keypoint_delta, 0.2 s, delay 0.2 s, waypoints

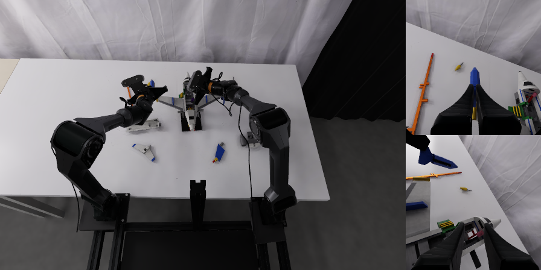R -35 759 684, -69 46 55, 37 -42 83, 27. L -203 737 636, -5 47 88, 94 -28 20, 3. Camera 918, 2 87 49, 100 -2 0

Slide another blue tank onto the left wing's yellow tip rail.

R498502501501502500506498506 L498548502475472512482462515
